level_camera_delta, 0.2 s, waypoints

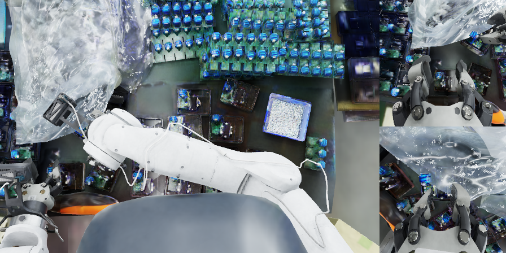R -238 907 169, -40 88 27, 55 0 83, 34. L -346 881 71, -6 52 85, 100 0 7, 46. Camera 1010, 0 98 18, 100 0 0

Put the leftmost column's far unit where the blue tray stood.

R476512484500489500466 L500500500500500500501
